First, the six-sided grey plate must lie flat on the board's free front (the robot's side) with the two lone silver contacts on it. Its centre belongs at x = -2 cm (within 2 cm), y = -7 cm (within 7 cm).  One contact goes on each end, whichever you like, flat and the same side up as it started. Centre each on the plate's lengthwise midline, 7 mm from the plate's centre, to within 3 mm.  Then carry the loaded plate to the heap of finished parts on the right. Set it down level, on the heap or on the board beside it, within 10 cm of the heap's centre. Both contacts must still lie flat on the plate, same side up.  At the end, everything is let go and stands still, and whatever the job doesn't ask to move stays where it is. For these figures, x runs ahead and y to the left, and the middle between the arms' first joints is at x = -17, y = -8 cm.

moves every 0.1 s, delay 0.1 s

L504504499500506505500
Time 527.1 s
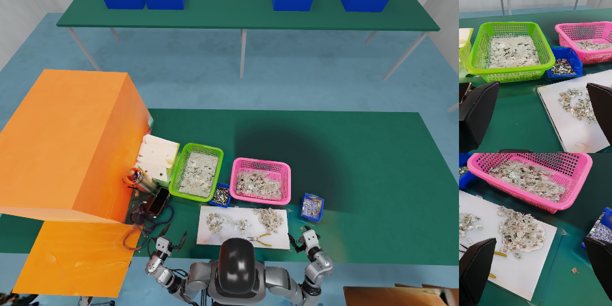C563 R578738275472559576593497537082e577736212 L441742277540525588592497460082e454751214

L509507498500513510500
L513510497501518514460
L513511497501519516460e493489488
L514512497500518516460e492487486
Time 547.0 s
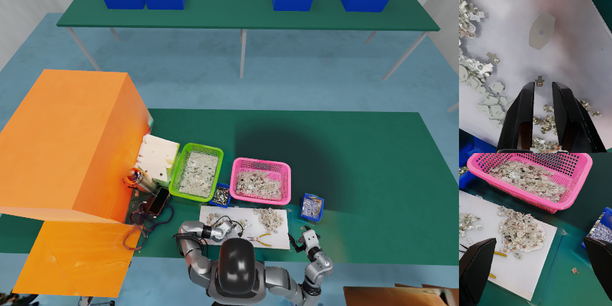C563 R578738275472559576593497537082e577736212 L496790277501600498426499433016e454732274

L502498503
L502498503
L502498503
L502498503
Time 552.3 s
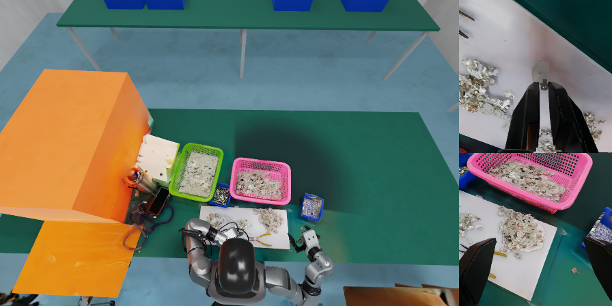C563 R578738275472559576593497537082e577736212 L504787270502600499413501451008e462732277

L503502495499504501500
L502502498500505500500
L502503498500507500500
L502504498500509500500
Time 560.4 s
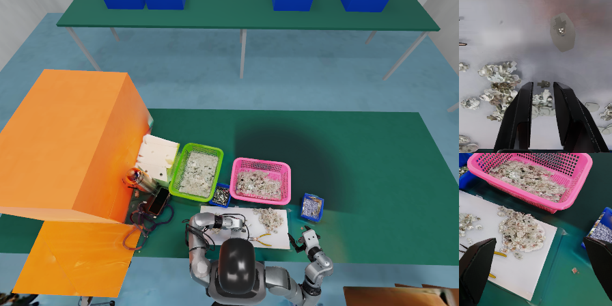C563 R578738275472559576593497537082e577736212 L509791281500600498400500509018e467724281

L499502498
L499502498
L499502498
L499502498
L499502497
L499502497
L499502497
L499502497
L499502497499500500492
L499502497499500500492
L500502497499500500495
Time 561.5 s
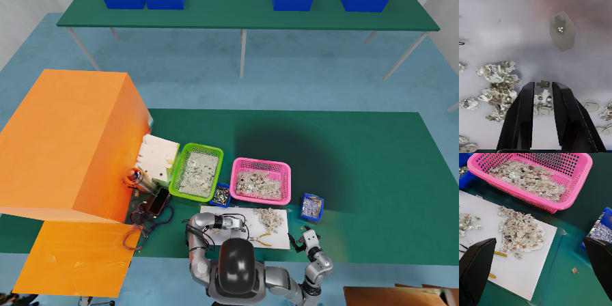C563 R578738275472559576593497537082e577736212 L509791281500600498400500509014e467724281

L500502497
L500502497
L500502497
L500498497
L500494497
L499489495499498499500
L498486495500495500500
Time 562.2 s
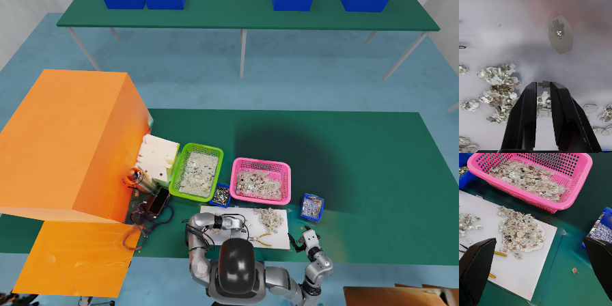C563 R578738275472559576593497537082e577736212 L508791281500600498400500510012e467724281

L498488492500492500500
L498492491500491500500
L497495491500491500500
L497497492500493500500
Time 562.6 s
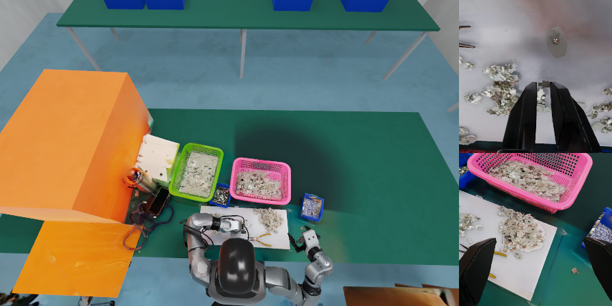C563 R578738275472559576593497537082e577736212 L508788278500600498400501502012e465723281

L497498493500493500500
L497499494500493500500
L497500493500493500500
L497500493500494500500
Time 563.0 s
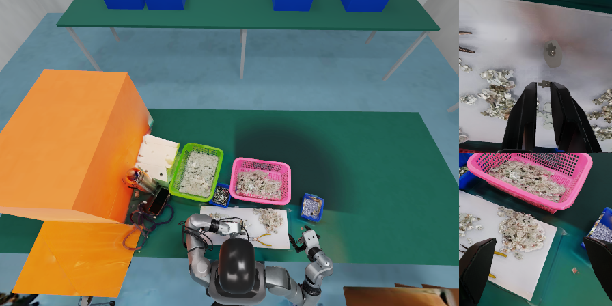C563 R578738275472559576593497537082e577736212 L506787275501600498400500494012e463724280

L497499495500495500500
L497500496500495500500
L498501496500494500500
L498502495500493500500
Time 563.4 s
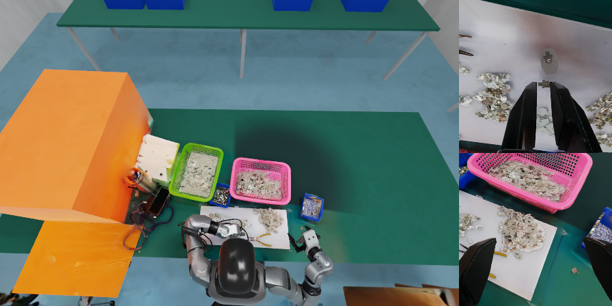C563 R578738275472559576593497537082e577736212 L506787274501600497401501487012e462725280

L497501495500493500500
L498501496500495500500
L498502497500494500500
L498503497500492501500
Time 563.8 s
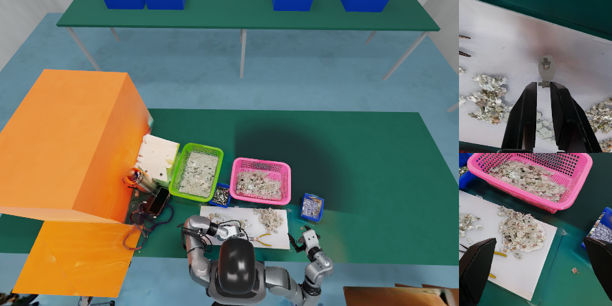C563 R578738275472559576593497537082e577736212 L505788272501600497402501480012e462727279

L498503496500491500500
L499503497500491500500
L499503498500492500500
L500503500501495500500
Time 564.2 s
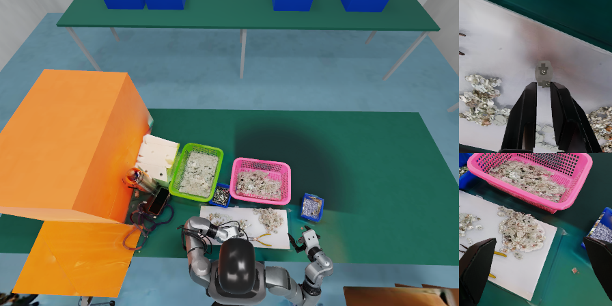C563 R578738275472559576593497537082e577736212 L504789271501600497404500470012e462729278

L500502500
hold
hold
hold
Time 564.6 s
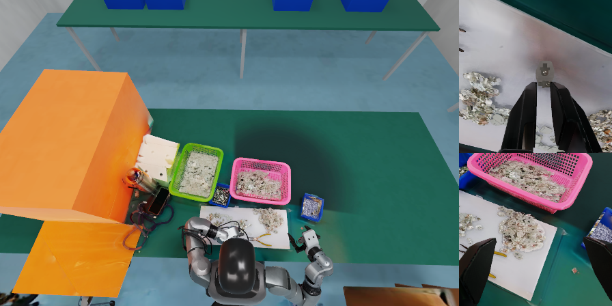C563 R578738275472559576593497537082e577736212 L504790271501600498405500467012e462729278

hold
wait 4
L500501500
L500502500
L500502500
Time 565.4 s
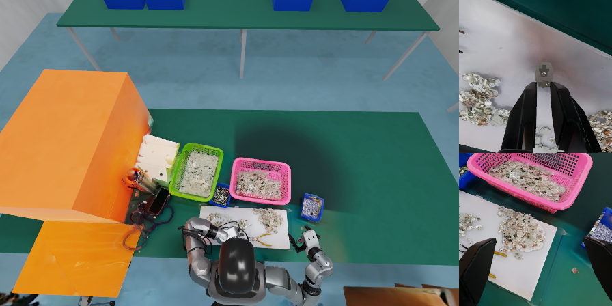C563 R578738275472559576593497537082e577736212 L504790271501600498405500467012e462730278

hold
L500501501
hold
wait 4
L500501500500500500512
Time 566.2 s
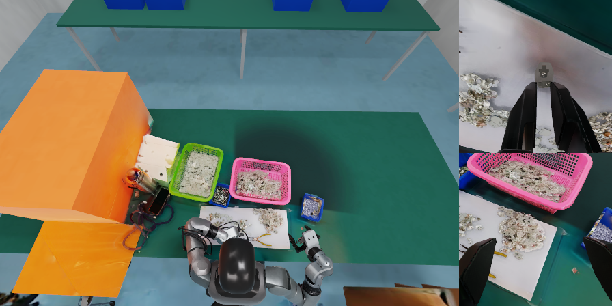C563 R578738275472559576593497537082e577736212 L504790271501600498406500467012e462730278

L500501500500500500512
L500500500500500500508
hold
hold
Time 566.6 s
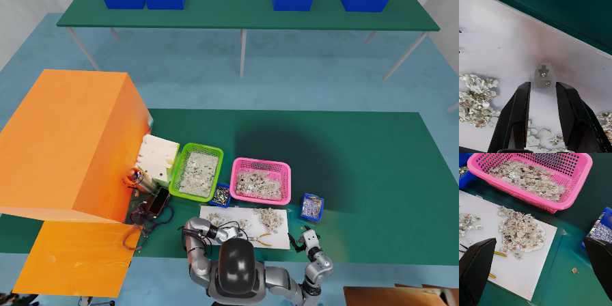C563 R578738275472559576593497537082e577736212 L504791271501600498406500467023e462730278

hold
L500498500
L501496499
L501496497
L502496497
L502497497
L502498498
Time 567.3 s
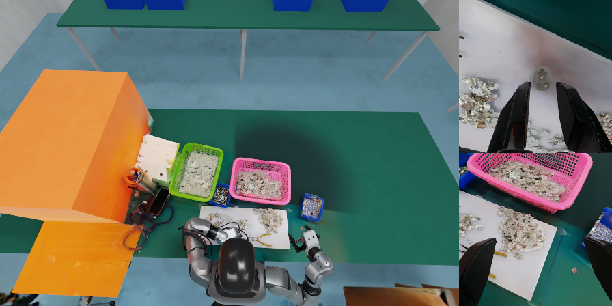C563 R578738275472559576593497537082e577736212 L505790270501600498405500467023e462730278

L501500498
hold
hold
hold
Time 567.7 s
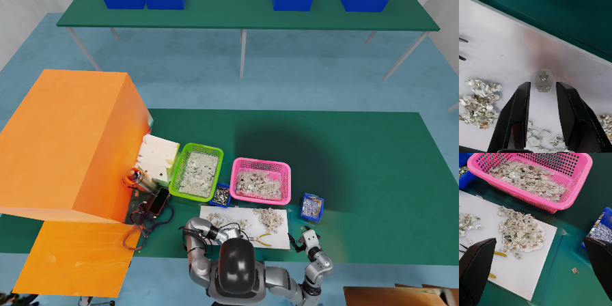C563 R578738275472559576593497537082e577736212 L505790270501600498405501467023e463730278

hold
L499502500
L499504500499499501500
L499504500
L500504501
L500504500
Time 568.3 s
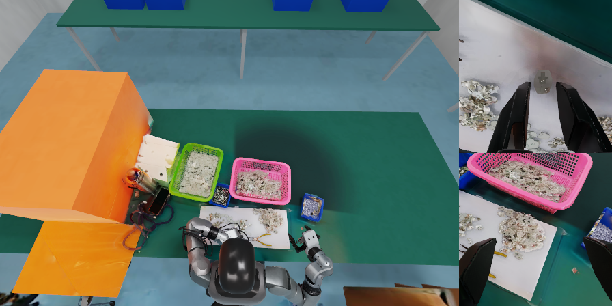C563 R578738275472559576593497537082e577736212 L505791269501600498406500466023e463731278

L500504500
L499503500
L499502500
hold
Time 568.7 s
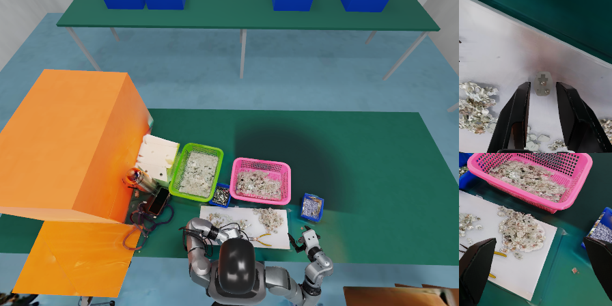C563 R578738275472559576593497537082e577736212 L505791270500600498406500466023e463731277

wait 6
L500502500500500500490
L500502500500500500490
L499502500500500500494
hold
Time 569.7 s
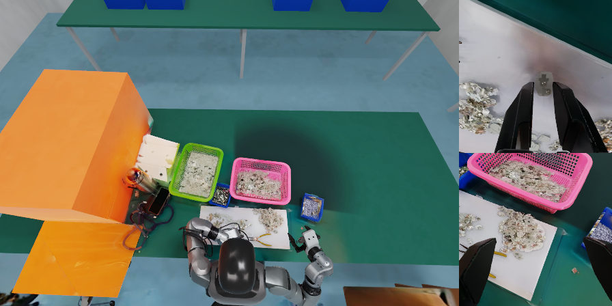C563 R578738275472559576593497537082e577736212 L505791270501600498406500467017e463731277

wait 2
L499499500
L499497500
L505490502500498500500
L511483505500496500500
L515484507500495500500
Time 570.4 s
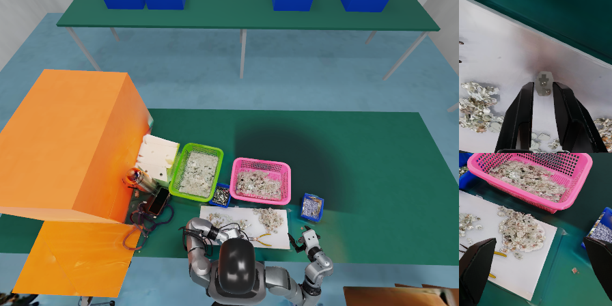C563 R578738275472559576593497537082e577736212 L506790270501600498406500466017e463731278

L515489506499495500500
L515494508500495500500
L515494509500494500500
L515494509500494500500
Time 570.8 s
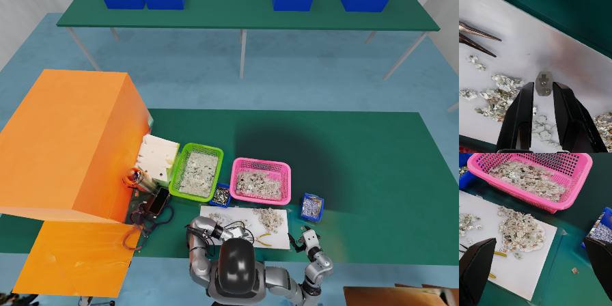C563 R578738275472559576593497537082e577736212 L511787271501600498407500462017e468730279

L510495508500496500500
L511496508501496500500
L513497508501496500500e514493504
L516497509501496500500e518493504
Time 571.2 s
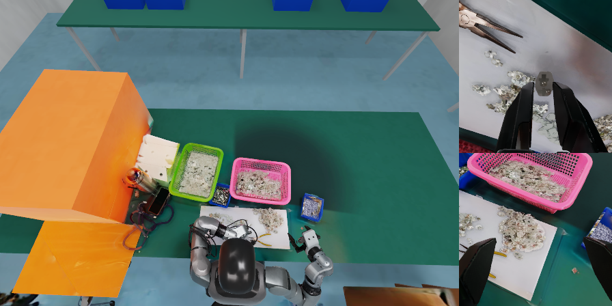C563 R578738275472559576593497537082e577736212 L515785273501600498409500458017e472730279

L515498509500496501500
L514499508499495501500
L516497509500495500500
L513497509500496500500
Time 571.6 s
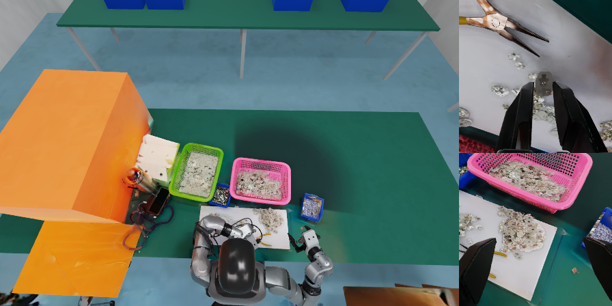C563 R578738275472559576593497537082e577736212 L521785274501600498411500455017e478729279

L514498509500497500500
L515499508500497500500
L517499509500496499500
L516499510501496499500
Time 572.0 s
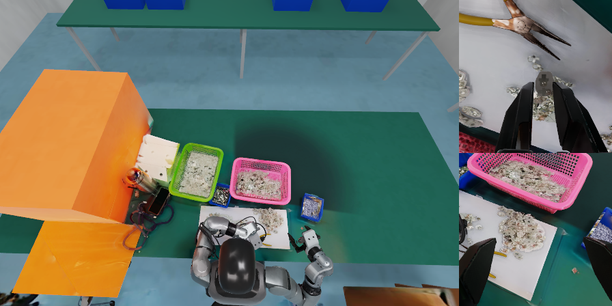C563 R578738275472559576593497537082e577736212 L525785276500600498412499453017e482729279

L516499510501496499500
L517498509500496500500
L514498509500496500500e514493498
L513500509500496500500
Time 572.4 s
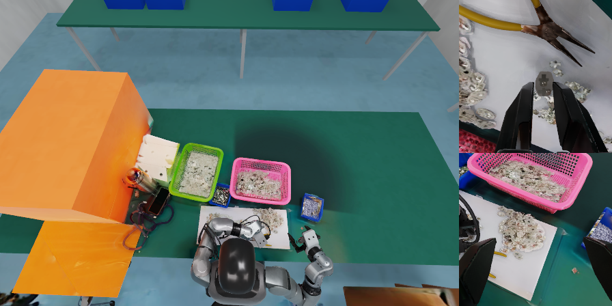C563 R578738275472559576593497537082e577736212 L531786278501600499414500449017e488729277

L511502508500496500500
L512503506500497500500
L511502507500497499500
L510501507500497499500
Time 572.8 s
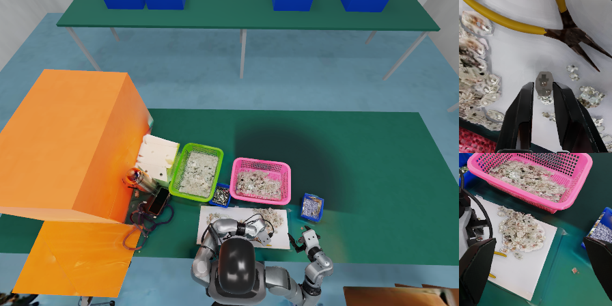C563 R578738275472559576593497537082e577736212 L535787280500600499416500446017e492729275

L509501507500496499500
L509501505500497500500
L508501505
L506501504500498499500
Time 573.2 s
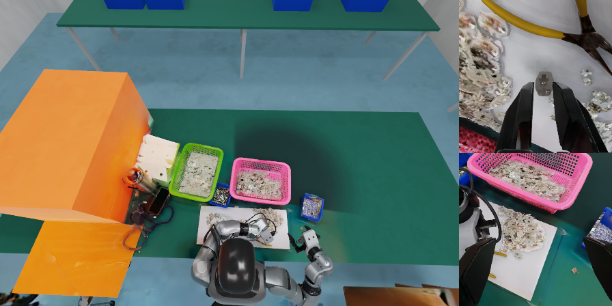C563 R578738275472559576593497537082e577736212 L539787281500600499417500444017e496729274

L505501504
L504502503500498499500
L504503502
L504504502499498500500
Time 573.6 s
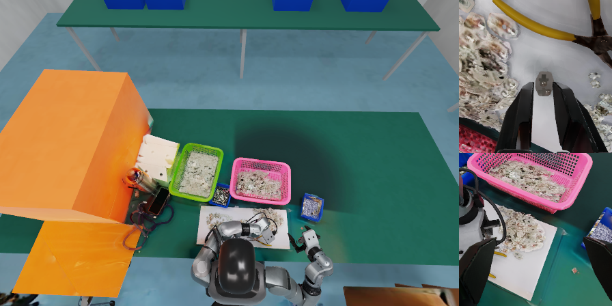C563 R578738275472559576593497537082e577736212 L540788282501600500418501443017e497729272

L504504502
L504504501
L503504502499498500500
L503504502
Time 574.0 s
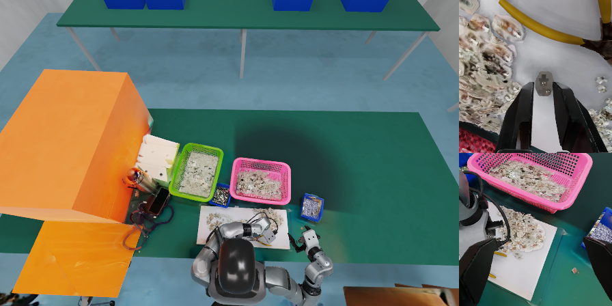C563 R578738275472559576593497537082e577736212 L541789282501600500418500442017e499729271

L503505502500498500500
L503505502
L502503501
L500503502
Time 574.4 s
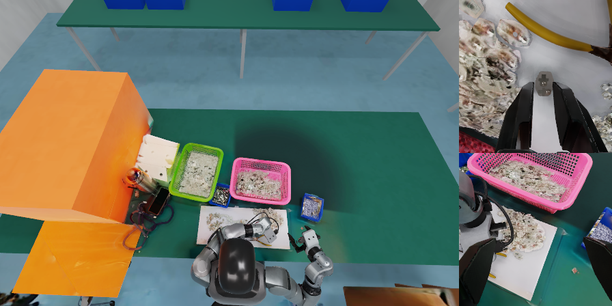C563 R578738275472559576593497537082e577736212 L543791282501600499419500441017e501730269

L499503501
L499502501
hold
hold
